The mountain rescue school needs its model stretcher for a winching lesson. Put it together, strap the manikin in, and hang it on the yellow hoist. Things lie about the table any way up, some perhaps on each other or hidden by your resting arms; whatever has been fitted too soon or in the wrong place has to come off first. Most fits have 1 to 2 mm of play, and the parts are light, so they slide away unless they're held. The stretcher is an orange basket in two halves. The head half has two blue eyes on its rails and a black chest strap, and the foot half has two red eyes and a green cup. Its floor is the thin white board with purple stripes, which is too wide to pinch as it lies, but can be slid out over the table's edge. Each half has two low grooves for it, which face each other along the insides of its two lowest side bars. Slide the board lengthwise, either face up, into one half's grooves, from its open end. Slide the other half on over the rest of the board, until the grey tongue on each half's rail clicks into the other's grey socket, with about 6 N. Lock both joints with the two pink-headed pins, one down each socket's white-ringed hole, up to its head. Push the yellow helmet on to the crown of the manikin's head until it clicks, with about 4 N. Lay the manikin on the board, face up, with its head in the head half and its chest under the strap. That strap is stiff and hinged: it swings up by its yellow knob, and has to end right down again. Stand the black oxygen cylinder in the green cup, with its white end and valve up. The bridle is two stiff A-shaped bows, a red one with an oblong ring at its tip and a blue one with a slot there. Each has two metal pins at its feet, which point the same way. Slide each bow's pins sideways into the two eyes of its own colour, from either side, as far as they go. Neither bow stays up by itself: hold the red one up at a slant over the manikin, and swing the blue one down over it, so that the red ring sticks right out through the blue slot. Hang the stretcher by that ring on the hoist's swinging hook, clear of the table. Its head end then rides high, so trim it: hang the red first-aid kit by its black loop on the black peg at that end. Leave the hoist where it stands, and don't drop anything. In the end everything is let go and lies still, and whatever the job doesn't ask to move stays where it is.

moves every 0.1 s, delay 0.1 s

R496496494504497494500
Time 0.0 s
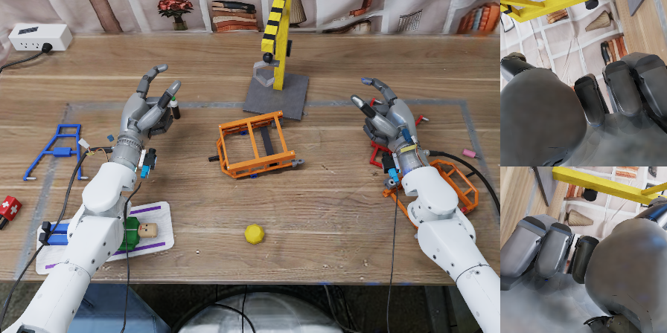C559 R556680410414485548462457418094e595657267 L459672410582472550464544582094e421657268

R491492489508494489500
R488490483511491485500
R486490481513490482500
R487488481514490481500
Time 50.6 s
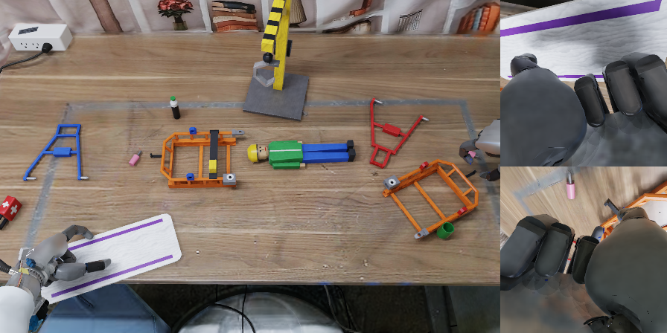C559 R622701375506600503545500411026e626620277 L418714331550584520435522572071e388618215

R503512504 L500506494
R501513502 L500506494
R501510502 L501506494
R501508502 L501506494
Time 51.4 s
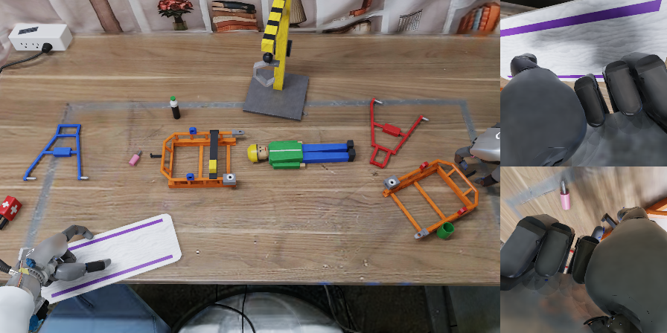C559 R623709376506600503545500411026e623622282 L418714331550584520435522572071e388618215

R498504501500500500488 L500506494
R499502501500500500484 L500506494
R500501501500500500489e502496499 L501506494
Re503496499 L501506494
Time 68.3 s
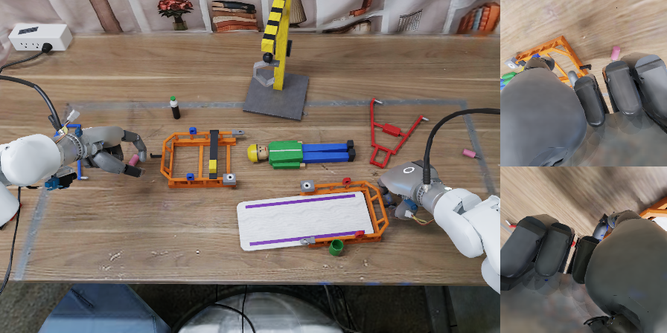C559 R575710358509600500504499400004e621639243 L442692373547587488482523596028e386621261

R514501506e505494502 L513501536514511512500
R509501503 L511502531512510511500
R504500501 L508501523508507508500
R504500501 L506500516505505505500
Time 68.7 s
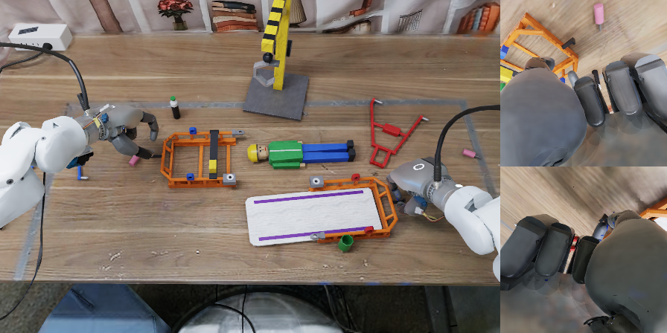C559 R579710360509600501504501400003e622637244 L445694386529596498495504600028e391628269

R504500501 L503498509503503502500
R504500501 L502498504
R504500501
R504500501
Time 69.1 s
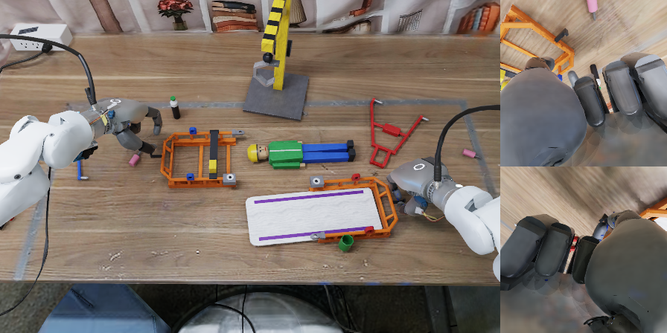C559 R579710360509600501503501400003e622637244 L446694389526597500498500600028e392629272

R504500501
R503500501
R503500501
R503500501
R503500501
R503500501 L496512498
R503500501 L492523497
R503500501 L492524495
R503500501 L496521496499499500494
R503500501 L498517498500499500494
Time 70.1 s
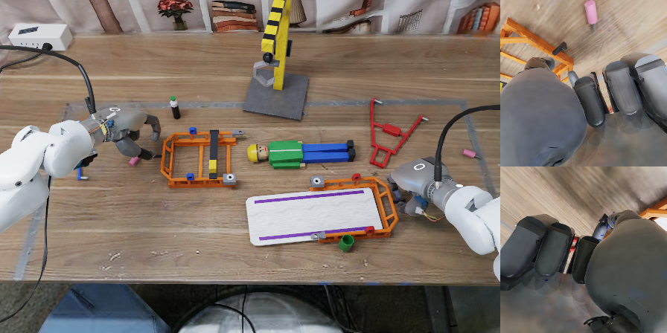C559 R579710360509600501503501400003e622637244 L444700389526597501498500600027e393630271

R503500501 L499517497
R503500501 L500511498
R503500501 L501509499
R503500501 L502508499
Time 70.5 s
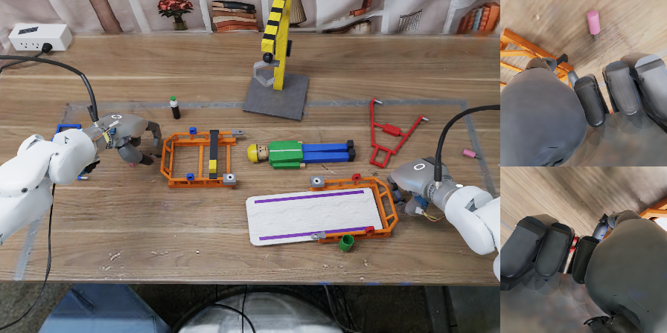C559 R579710360509600501503501400003e622637244 L444705388526597501497500600024e394632271

R503500501 L502508499
R503500501 L502508499
R503500501 L502508499
R503500501 L503506500499500500490
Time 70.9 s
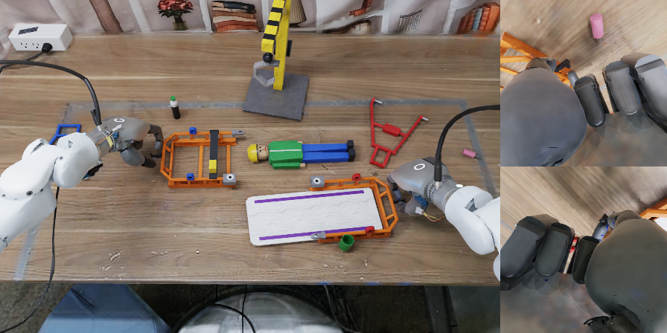C559 R579710360509600501503501400003e622637244 L444708388526597501497500600024e395633272

R503500501 L503504500499500500490
R503500501 L502502500500500500484
R503500501 L500502500500500500488
R503500501 L500501499
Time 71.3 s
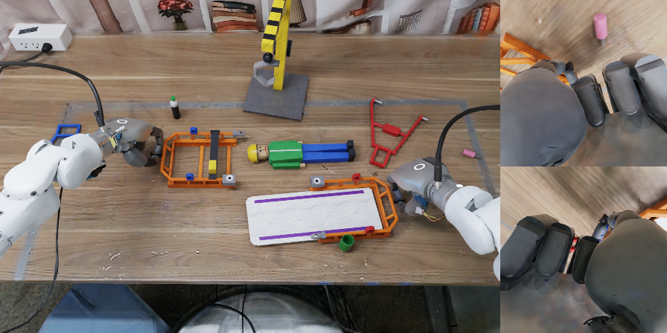C559 R579710360509600501503501400003e622637244 L445709389526597501497500600004e395634272

R503500501
R503500501
R503500501
R503500501
R503500501
R503500501
R503500501
R503500501
R503500501
R503500501
R502501500 L491498500
R501501500500500498499 L484495501
L479495499
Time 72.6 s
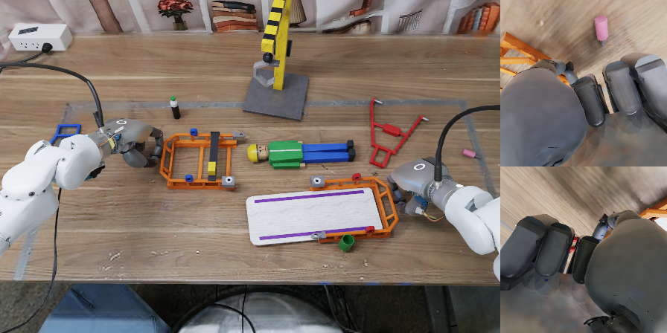C559 R579710360509600501503501400003e622637244 L444709388526596500498501600004e395633271

L480495497
L492497488
L502497480501498500499
L510498475
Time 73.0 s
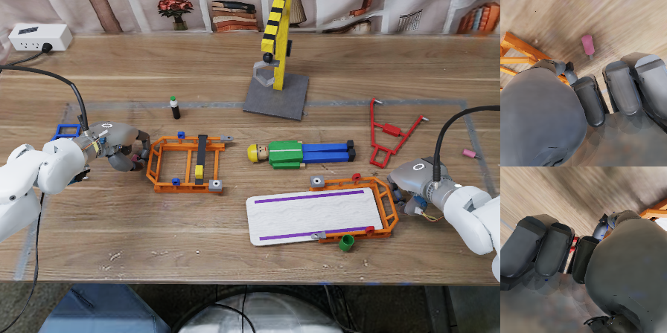C559 R579710360510599501504501400003e622637244 L438709384526597500496501600004e392630268

L510498473
L509498474501499500499
L508498475
L510499473
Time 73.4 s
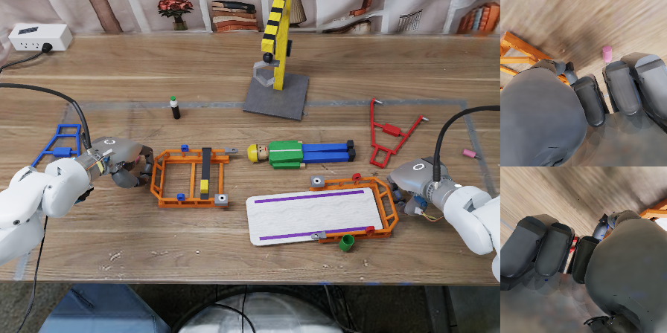C559 R579710360510599501504501400003e622637244 L442708374526597501494500600004e388627260

L509499473500499500499
L509498474e496496480
L510498474501499500499e497498479
L509499474
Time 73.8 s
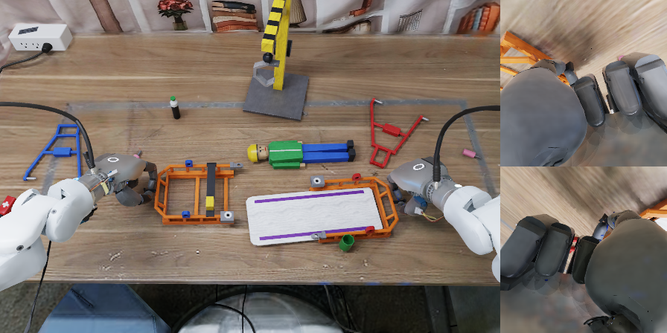C559 R579710360510599501504501400003e622637244 L445708364525597502493500600004e386624254

L509499475
L506499484500499500499
L505499488e502506486
L505498489e503509484
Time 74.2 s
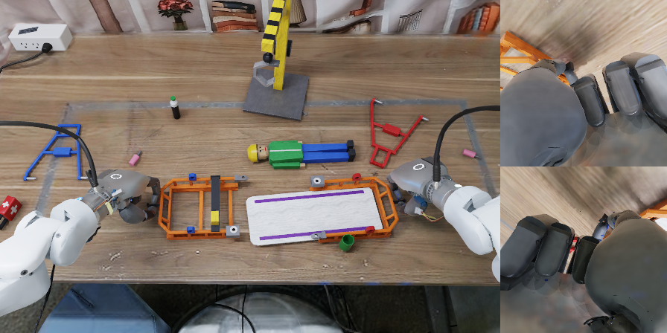C559 R579710360510599501504501400003e622637244 L448708355525597502491500600004e385622249

L506499489
L505499492
L503498496
L502499497e504509489
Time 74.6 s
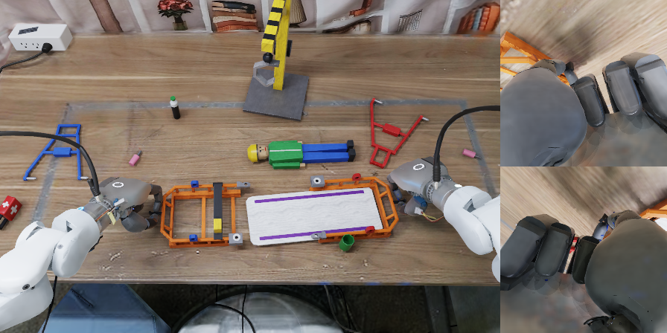C559 R579710360510599501504501400003e622637244 L449709351525597501491501600004e385624244

L502500497502499500499e505512487
L503502495
L503502495
L502500498
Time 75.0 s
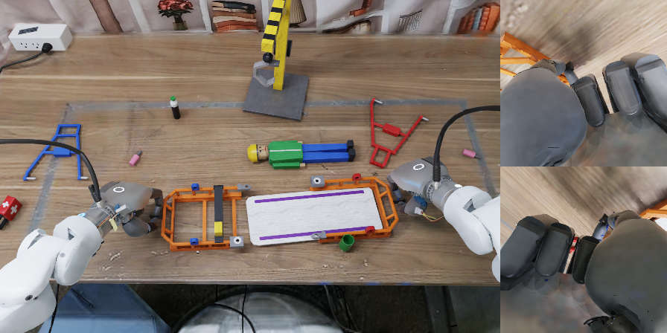C559 R579710360510599501504501400003e622637244 L450709349525597503490499600004e386626241

hold
Le502505497
Le502505497
hold
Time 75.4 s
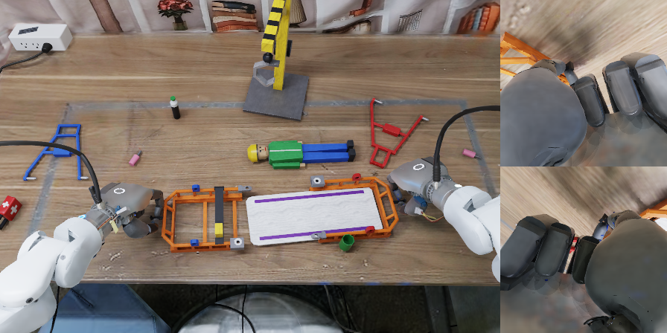C559 R579710360510599501504501400003e622637244 L450709349525597503490499600004e387627241

hold
hold
R501501500501500498499 L500500497500499501499
R501502500501500497499 L501500494500497501499
R501502500501501497499 L502500493
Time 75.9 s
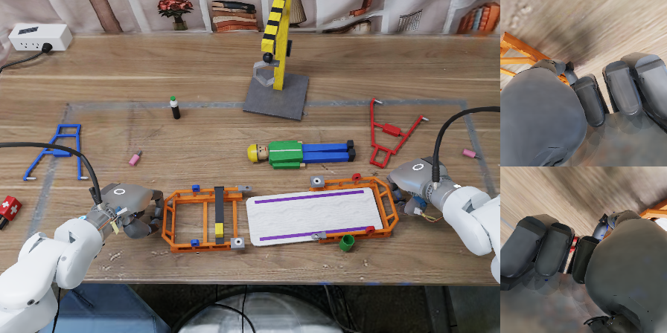C559 R579710360512599502504502400003e622638244 L450709349524597504489499599004e387627240

R501502499 L503500492500498501499
R500502499 L503500492500497501499e504507491
R500502499 L504500493e504507491
R500502499 L506500496
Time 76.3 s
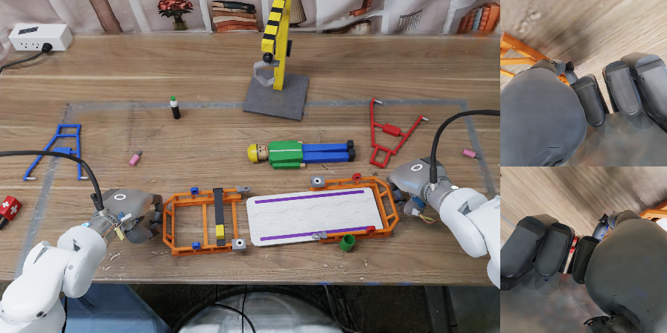C559 R580710360514599503503502400003e622638244 L450709346523597505485499599004e388628238

L507500498
L508500499
L509500499
L509500500
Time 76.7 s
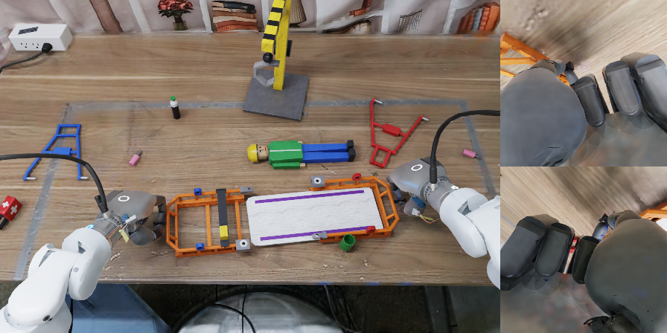C559 R580710360514599503503502400003e622638244 L452709346523597505485499599004e389630237

L508500499
L509500499
L509500499
L509500499
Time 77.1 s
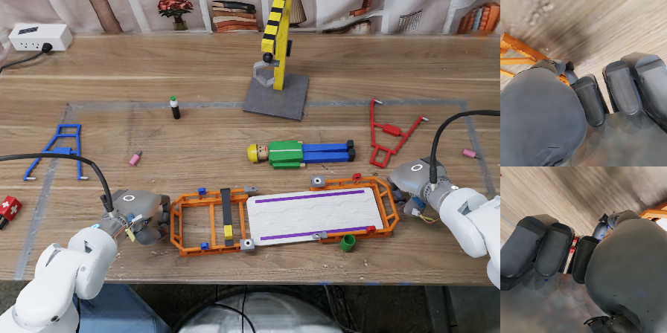C559 R580710360514599503503503400003e622638244 L455709346523597505485498599004e390632238

L509500499
L509500500
L509500499
L506500499
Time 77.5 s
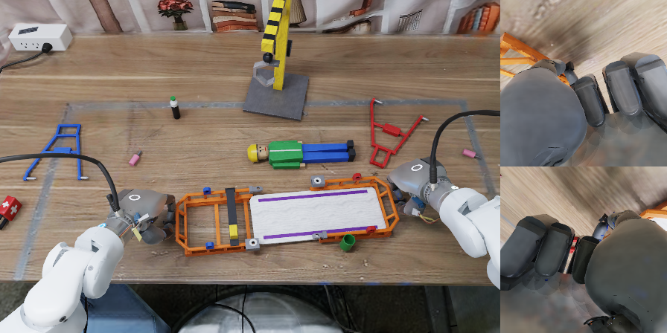C559 R580710360514599503503503400003e622638244 L457709346523597505485498599004e390634239

L503500499
hold
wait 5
R493501499 L505499499500499501499
R485501498 L508499499501499502499
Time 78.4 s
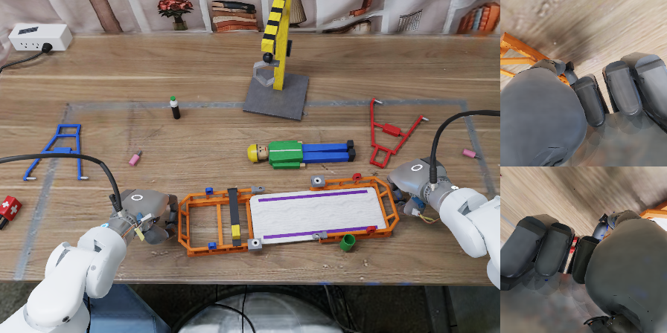C559 R580710360514599503503502400003e622638244 L458709346523597505485499599004e391635239

R479501497500499499499 L508499499
R475501497 L504499500
R475501497
R475501497500500500499
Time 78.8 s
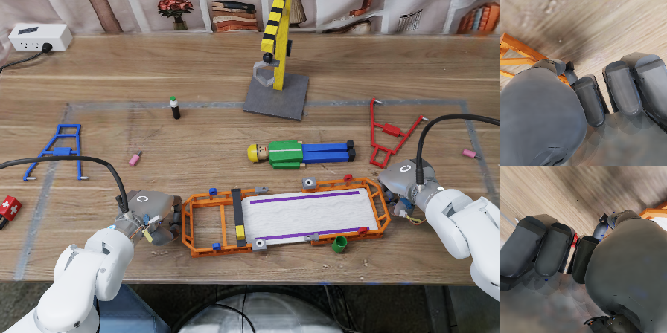C559 R574710360516599503503503400003e619641245 L460709346521598505484498599004e392636239

R475501497
R474501497500499500499
R477500497
R479500497
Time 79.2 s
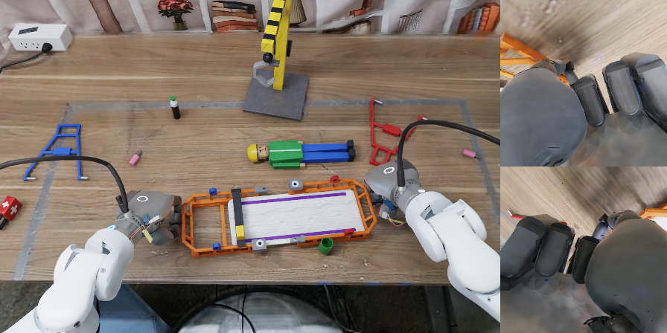C559 R567710359518598504502503400003e616645247 L460709346521598505484498599004e392636239

R483500498
R488500499
R490500499500500500500
R490500499
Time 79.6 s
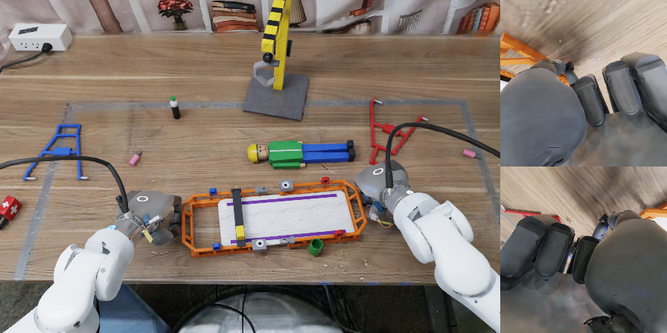C559 R562710358518598504502503400003e614647248 L460709346521598505484498599004e392636239

R488500499
R489500499500499500500
R489500499
R492500499
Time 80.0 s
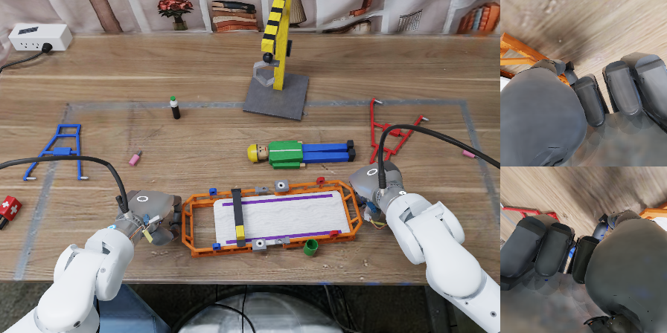C559 R559710358519598504502503400003e613648248 L460709346521598505484498599004e392636239

R494500499
R497500499
R497500499
R497500499
R497500499
R497500499
R497500499
R497500499 L502500498500499501499
R497500499 L505500496501498501499
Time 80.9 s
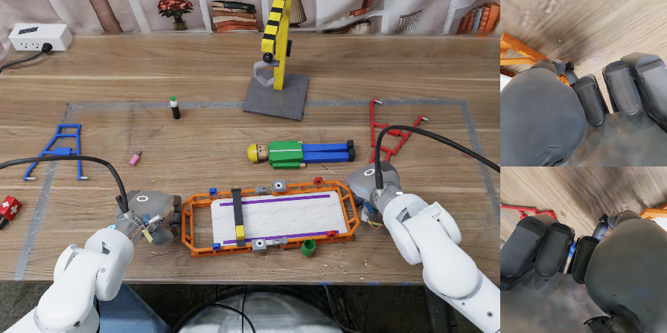C559 R558710358519598504503503400003e612649249 L460709346521598506484498599004e392636239

R497500499 L509501496
R497500499 L512502497
R497500499 L512501499
R498500499 L512501499
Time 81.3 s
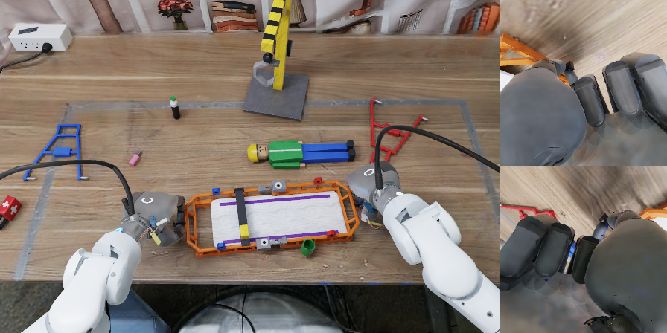C559 R558710358519598504503503400003e612649249 L463709345520598507482496598004e394639239

R498500499 L512501500
R498500500 L513501499
R498499500 L512501500
L512501500
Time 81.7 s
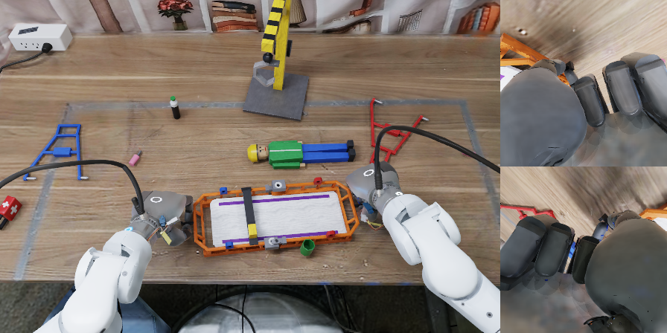C559 R558710358518598504503503400003e612649249 L467709346520598507482496598004e396642241

L511501500
L513501498
R498499500 L513501497
R496499500 L511502496
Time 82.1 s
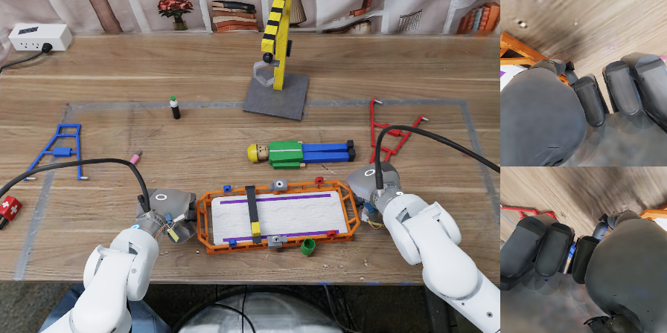C559 R559710358519598503502503400003e612649249 L468709347519598508481496598004e398644242

R495499499 L510502495
R494499499 L506502494
R494499499 L503502493
R494499499 L500502493
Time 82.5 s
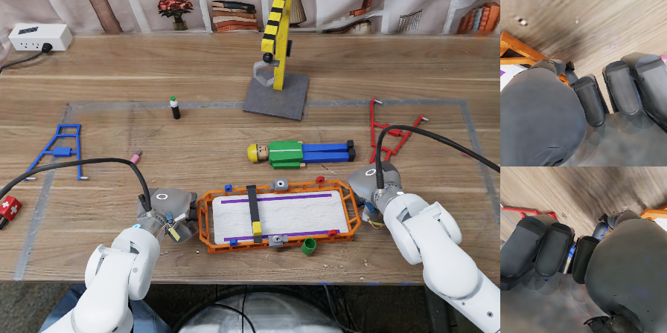C559 R559710358519598503502503400003e612649249 L469709347520598508481496598004e398644242

R495499499 L498502494
R495499500 L499502496
R496499500 L500501497
R497499500 L501501497
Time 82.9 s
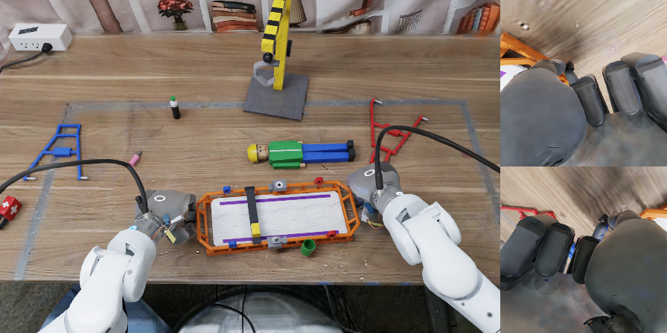C559 R558710358519598503502503400003e612649249 L468709346520598508482496598004e397643241

R497499500 L501502497
R497499500 L501502497
R497499500 L501502497
R497499500 L501501497
R498499501 L501501498
R498499501 L501501498
R498499501 L501501499
R500498500 L495500498
R501496500500500500500 L488500498
R502497501 L482499499
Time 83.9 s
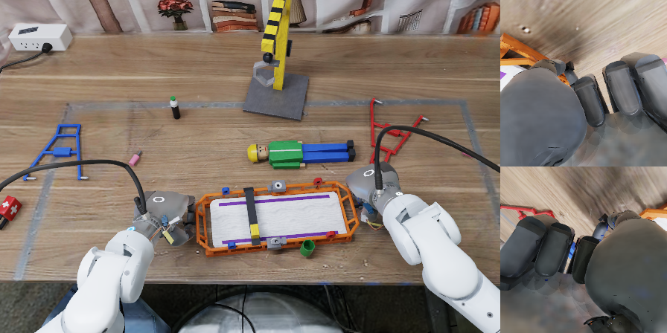C559 R558710357518598503503502400003e612649248 L467709345521598506483497598004e396641241

R504497503 L479498501
R504497504 L471498500
R504497504 L464499499
R504497504 L458500498
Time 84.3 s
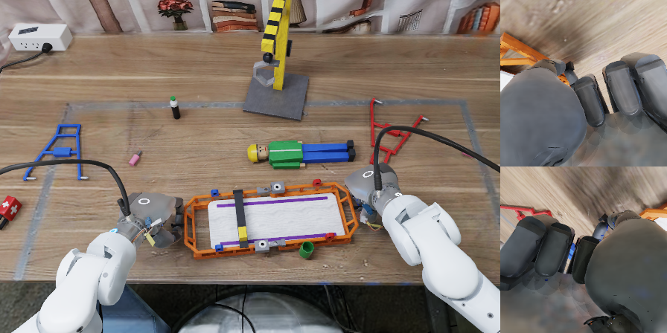C559 R557710357518598503503502400003e612649248 L460709344522597506483498599004e391635238

R504497504 L457500498501499503499
R504497504 L457501497501499503499
R503497503 L461502497
R502497502 L471502497
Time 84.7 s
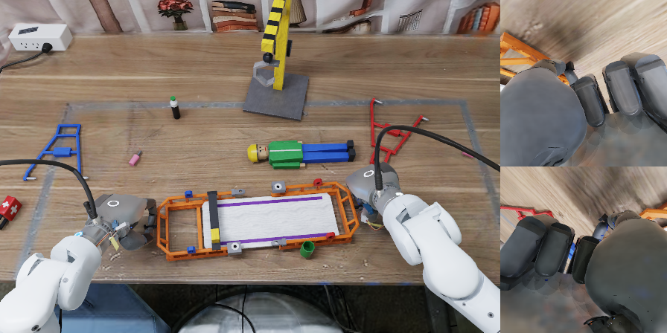C559 R558710357518598503503502400003e612649248 L446708343521597507483496599004e387625234

R500498502 L476502498e501497486
R500498501 L478501499e502500486
L477501499
L481501500
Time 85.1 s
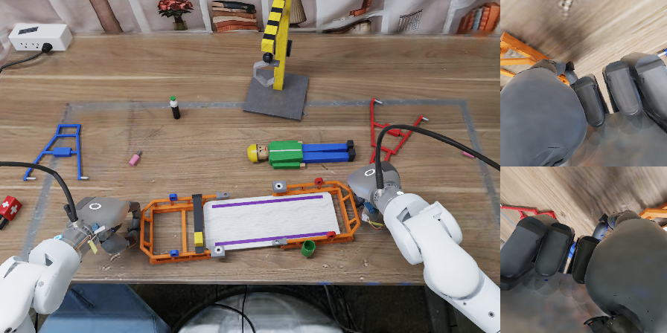C559 R558710357519598503503503400003e612649249 L438708342520598507484496599004e386622229

L484501500
L488500501
R500500500500500499500 L488501501
L489501501
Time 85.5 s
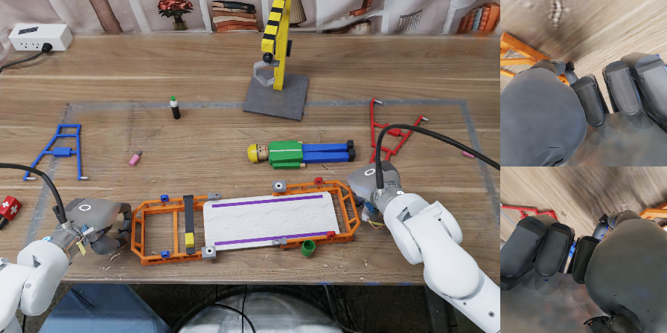C559 R559710358519598503503503400003e612649249 L435708341520598507483496599004e386621227

R498500500500500498500 L487502501
L487502501
R498500500501500497500 L489501502
R500500500501500496500 L492500502e502504496
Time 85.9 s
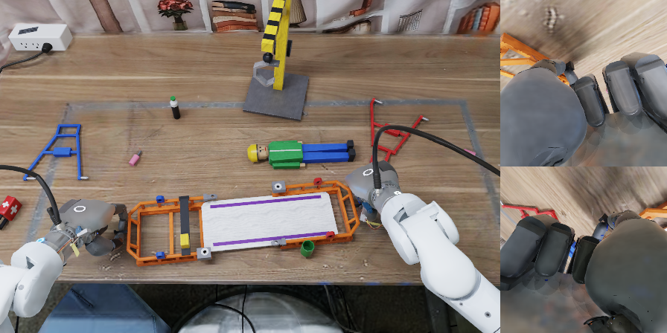C559 R558709358521598504503503400003e612649249 L432709341520598507484496599004e386620226

R499501499500500496500 L494500502e502504496
R499501499500500495500 L495500502
R499500500500500497500 L495500503
L495500503
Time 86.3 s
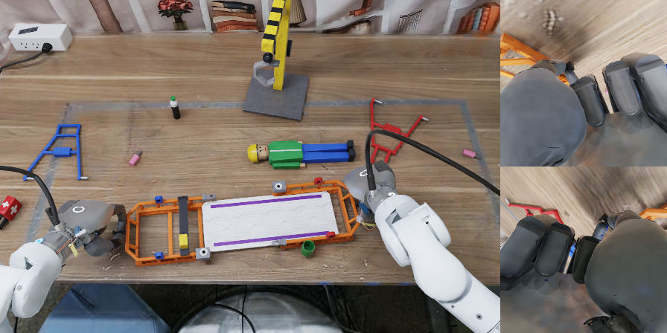C559 R558709358526596505503504400003e611650250 L432709341520598507483496599004e386621226

L496500502
L497500501
L498500501
hold
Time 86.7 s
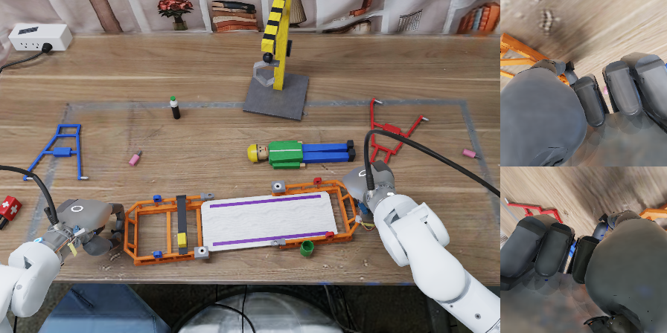C559 R558709358526596504503504400003e611650250 L431709341520598507483496598004e386621226

hold
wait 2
L496500499
R501501500 L493500499
L493500498
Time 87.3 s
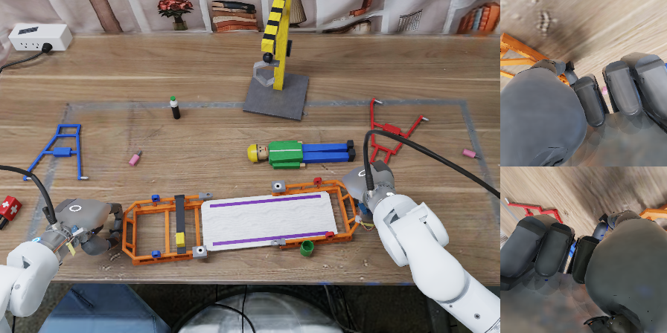C559 R558709358527596504503504400003e610650250 L429709341519598508482496598004e386621225

R500500500499500499500 L494501498
L495501497
R499501501 L494501498500500501499
L497501498
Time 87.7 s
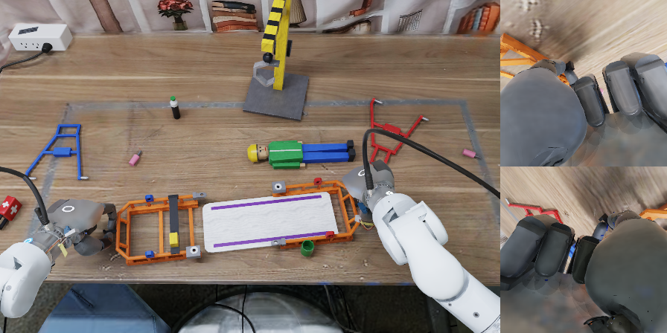C559 R558710358527596504503503400003e610650251 L426709341519598508482496598004e386620224

L499501498
R500500500499500499500
L501500499
L502500499
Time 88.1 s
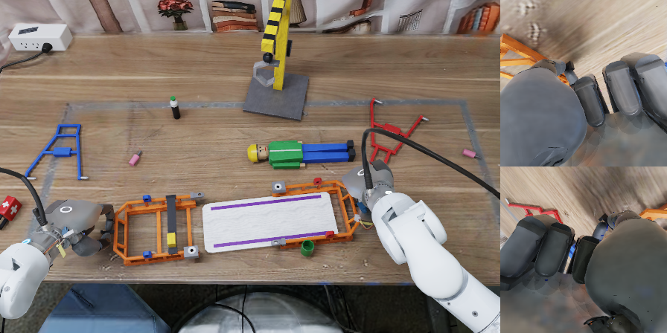C559 R558710358528596503503503400003e610651251 L426709341518598508482495598004e386620224

L502501499
L502501499
L502500499
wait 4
L503500499
L506500499500500501499
L508501499
